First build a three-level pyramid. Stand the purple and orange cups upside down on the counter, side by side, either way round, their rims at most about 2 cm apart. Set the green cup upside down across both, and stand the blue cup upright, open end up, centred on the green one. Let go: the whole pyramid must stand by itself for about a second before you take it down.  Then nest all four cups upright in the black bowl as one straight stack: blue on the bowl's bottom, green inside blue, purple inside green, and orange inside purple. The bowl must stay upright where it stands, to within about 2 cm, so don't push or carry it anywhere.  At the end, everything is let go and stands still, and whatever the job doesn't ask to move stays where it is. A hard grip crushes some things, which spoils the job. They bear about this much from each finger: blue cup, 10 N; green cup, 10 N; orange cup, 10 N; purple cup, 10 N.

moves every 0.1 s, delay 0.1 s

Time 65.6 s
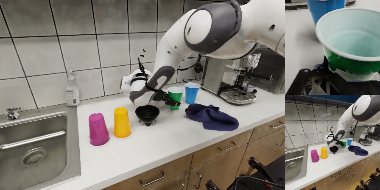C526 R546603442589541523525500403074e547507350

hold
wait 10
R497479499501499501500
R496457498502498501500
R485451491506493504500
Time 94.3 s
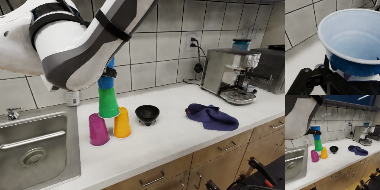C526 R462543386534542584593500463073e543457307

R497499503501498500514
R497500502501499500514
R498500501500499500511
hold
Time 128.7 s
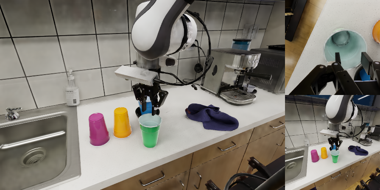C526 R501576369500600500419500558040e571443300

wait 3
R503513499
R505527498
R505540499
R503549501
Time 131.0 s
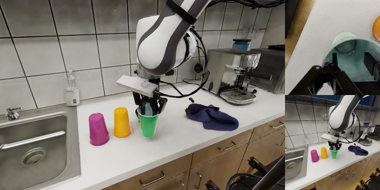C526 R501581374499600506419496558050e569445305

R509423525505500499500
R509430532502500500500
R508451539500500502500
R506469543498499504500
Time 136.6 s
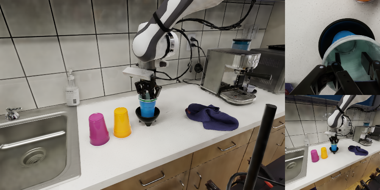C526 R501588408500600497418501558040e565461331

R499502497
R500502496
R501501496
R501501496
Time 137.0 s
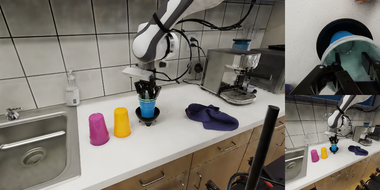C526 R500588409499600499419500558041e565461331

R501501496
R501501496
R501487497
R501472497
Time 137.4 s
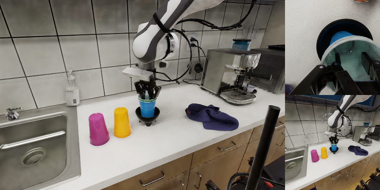C526 R500588408499600499419500558041e565460330

R500459496
R500446496500500499500
R492450483506497498500
R485459471511493498500
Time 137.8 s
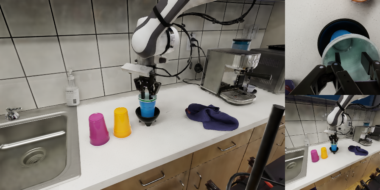C526 R499581408499600501418499558041e566458327

R486472468511493497500
R484480464515491497500
R484483465519490497500
R489485475516492498500
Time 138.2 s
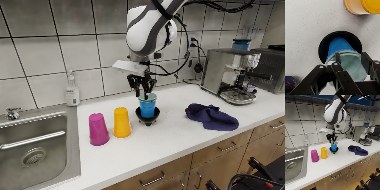C526 R493575399502599512414495551041e565452318

R489486473517491498500
R488485475519490498500
R485486474522489498500
R482487471524488498500
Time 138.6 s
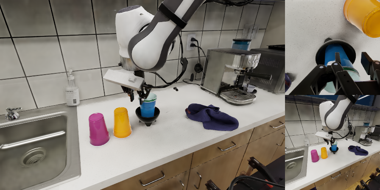C526 R488575389502596529409490540041e564449310

R481488472524488498540
R480488475524488498540
R478489479525488498540
R477490483525488498535
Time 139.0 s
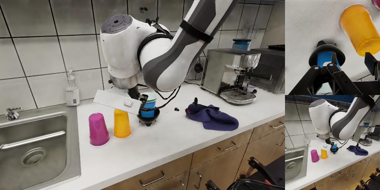C526 R482577377499586550404485523056e562447304

R476491487526489497527
R473492490527490496518
R468496492527490496509
R463500493527490497500
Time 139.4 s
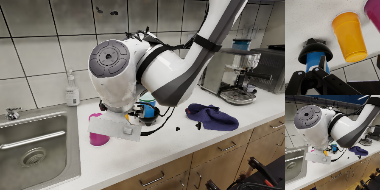C526 R477579368493573568401485506087e558448301

R458505495527489497500
R454509498527489497500
R451511502526490497500e449534510
R450512506523492498500e449537510
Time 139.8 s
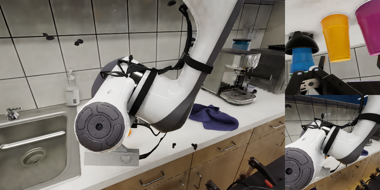C526 R469583362486555583401490490087e548452301

R454510509520494499500
R459507515517495500500
R464504519515497500500
R469501521513498500500
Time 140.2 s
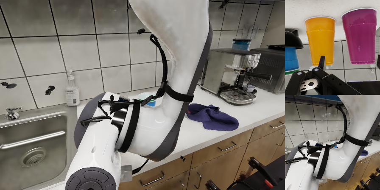C526 R461589360480540589402496479087e537460302

R472499521511499501500
R475497518509499501500
R477496517509500501500e488519513
R478494516509500501500e489518514
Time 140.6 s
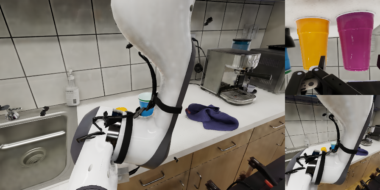C526 R457592362477534591403499476087e531466304

R478495515509500501500
R480496514507500501500
R482494514506501501500
R485492514504502502500
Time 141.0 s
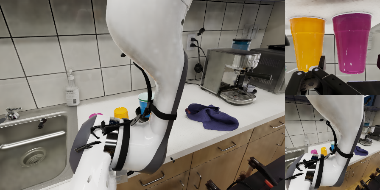C526 R454593363475530592404500474087e529469305

R486490513504502502500
R487489512504502502500
R488488512504502502500
R489489512503502502500
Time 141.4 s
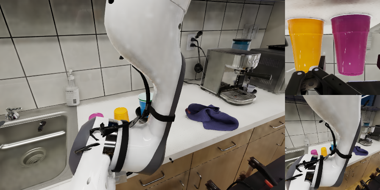C526 R453593364475529592404500473087e528470306

R490492510502502501500
R494495508
R497498504
hold
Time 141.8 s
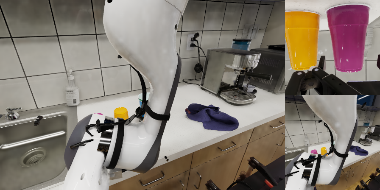C526 R450591366476526593403499475087e528471307

hold
hold
hold
hold
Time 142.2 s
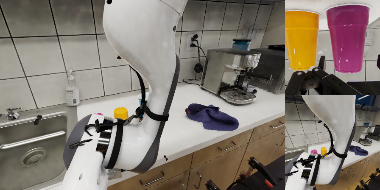C526 R450591366476526593403500475087e528471308

hold
R499498505
R497497511
R494500522
R491505531
R490510536
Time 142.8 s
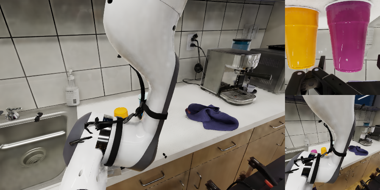C526 R449590369476525594403500476087e528472309

R489516537e498518523
R490516531e499517522
R490515525497499500500
R491512516497499500500
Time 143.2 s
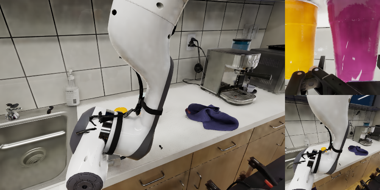C526 R448591379477523594403500476087e528475313

R491509509497499500500
R492507503497499500500
R493506500497498500500e502503506
R495506500497498500481e503502506
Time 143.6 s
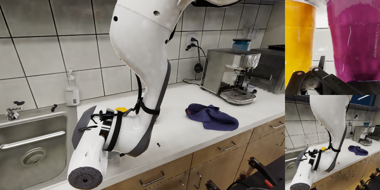C526 R447592383477523595403500477087e528477316

R497506500497498500481
R498506501497499500484
R498505500497499500494
R498505499
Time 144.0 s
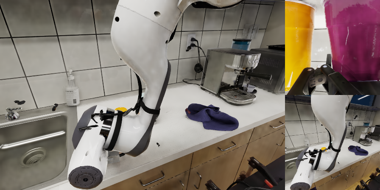C526 R446593383477524594403500476068e528477317

R498503500
R498502500
hold
hold
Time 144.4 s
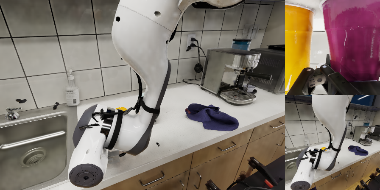C526 R446594383476526594403500475069e528478317

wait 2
R501503500
R501507500
R500510500
R500511501
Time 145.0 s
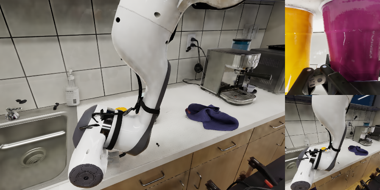C526 R446595382476526593403500475069e528478318

R500511501
R500511502e499512510
R501508502e500509509
R502508501
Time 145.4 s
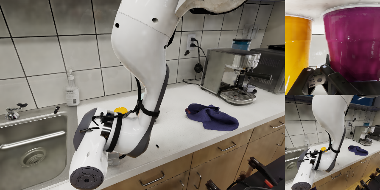C526 R445597383475527593403500474069e528480319

R504507500
R504507499
R504486499
R504465499501502499500
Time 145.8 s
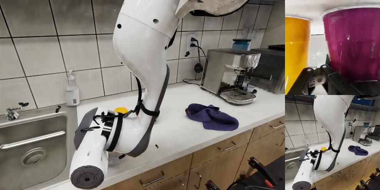C526 R445597383475527593403499474069e528480320

R504445494501505493500
R506428490500507488500
R505418483503504485500
R504415478506498483500
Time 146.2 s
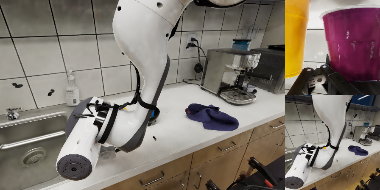C526 R443587382480528594403506478069e531475318

R508439481509490465500
R514463487512486448500
R516482492513483435500
R514491495513482431500
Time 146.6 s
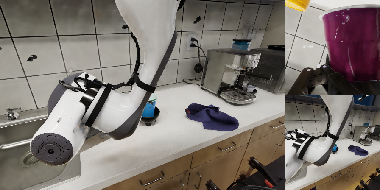C526 R441570378480526594414542470069e536466313

R512493496510487448500
R510491497511486446500
R510489496512485441500
R509488496513483434500
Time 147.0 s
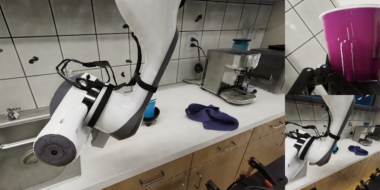C526 R442572378480526594460586468069e535465311

R509487496510487450500
R508487496510487448500
R509487496511485442500
R509488496513483435500
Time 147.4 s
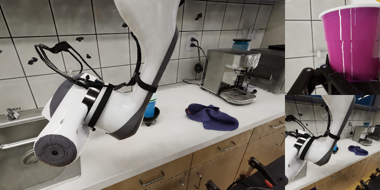C526 R442572378480526594519596477069e535465310

R508488496510487450500
R508488496510487448500
R508488496511485442500
R508488496512484436500
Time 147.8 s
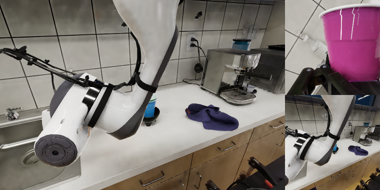C526 R442572378480526594572570495069e534465308

R508487496510488451500
R508487496510487449500
R503500504510487464500
R499512512510487476500
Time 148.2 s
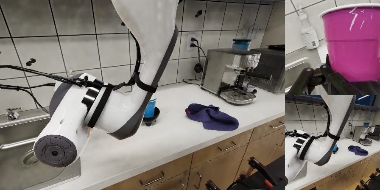C526 R443572378480526595597520515069e534465307

R495521518509487488500
R496521516507490494500
R495523512505491498500
R493519509504492501500
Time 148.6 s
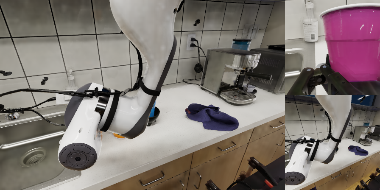C526 R442578383473522594596501528069e531468309

R492515507503492503500
R493512506502494504500
R494509505502495504500
R494506504501496504500
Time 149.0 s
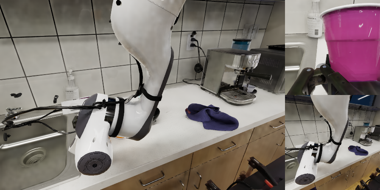C526 R441584385466519592594498535069e529472312

R494504504501496504500
R495503504501496505500
R495503504501496505500
R496503504501497505500
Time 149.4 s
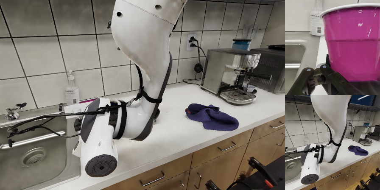C526 R441588386462518591592497539069e528475313

R496501503501498505500
R497498501500499505500
R497495500500499505500
R497493500500499505500
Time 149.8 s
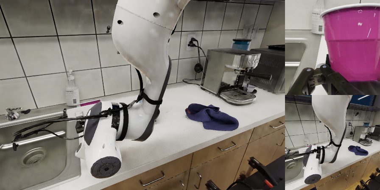C526 R440590387460518590591496541069e527476314

R497492500500500505509
R498492500500500505509
R498493500500500504507
R499494499
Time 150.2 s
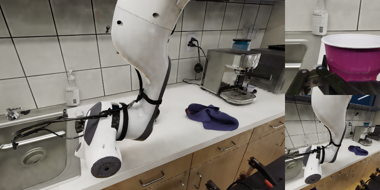C526 R440589387460517590591499541078e527477313

R500495499
R501496499
R502496500
R502497500
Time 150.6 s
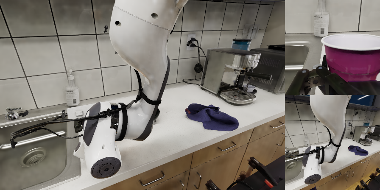C526 R439589387459516590591500541078e526476312

R502498500
R502499499
R503500499
R503500499
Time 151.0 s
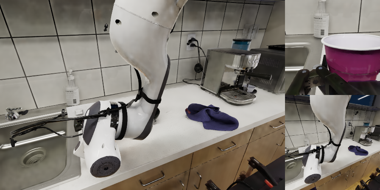C526 R439588387459516590591501541078e526476312

R503501499
R502500499
hold
hold
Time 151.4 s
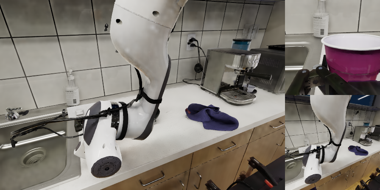C526 R440588387459516590591500541078e526476312

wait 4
R499509502
R499516503
R501519498
R503522493
R503522490
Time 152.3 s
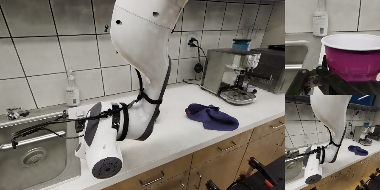C526 R440590386459517590591500541078e526476312

R502520489
R500514492
R499509495502501502500
R499508497
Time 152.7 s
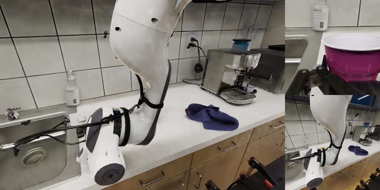C526 R441593384459518589591499542078e525477312

R499508498
R499507499502501502500
R499506499502501502500
R498505500502501502509
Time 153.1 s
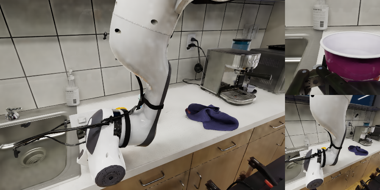C526 R442594384459518589591499542078e525478312

R497504500501501502509
R497502501501500501507
R497500502
R498499502
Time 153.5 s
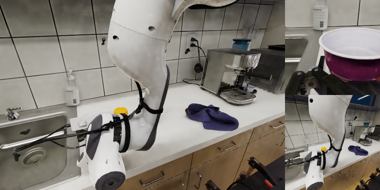C526 R442596383459516590591500541087e524480312

R499499502
hold
hold
hold
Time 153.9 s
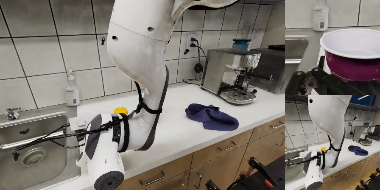C526 R441595383459516590591501541087e523480312

hold
R506499489
R511498477
R516493465499500499500
R521485456
R522479457498501500500
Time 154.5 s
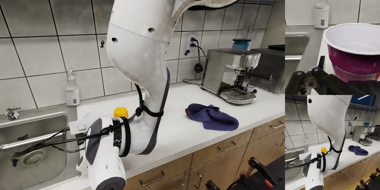C526 R443597379459517590591500542087e524479311

R520470465492502496500
R519464474485503492500
R517461482480504489500
R515459486477503486500
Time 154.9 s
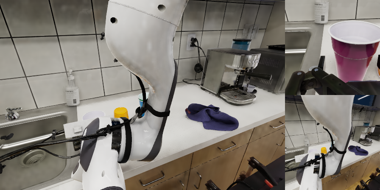C526 R446593369462525589592500539087e527472307

R515461489475503486500
R514466489475502486500
R513470489475501486500
R511474488474500486500
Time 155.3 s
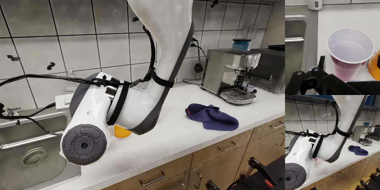C526 R448584367472550582594497534087e538460305

R508475488474499487460
R504475490474498488460
R501474492474497490460
R500474494475496490465
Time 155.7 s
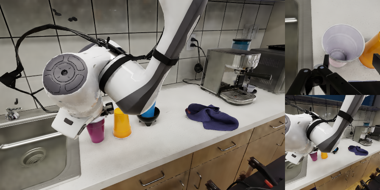C526 R451578365483573567594493532070e546454305

R498474497475496491475
R496475499475496492483
R493480505474495493493
R492486512475495493500
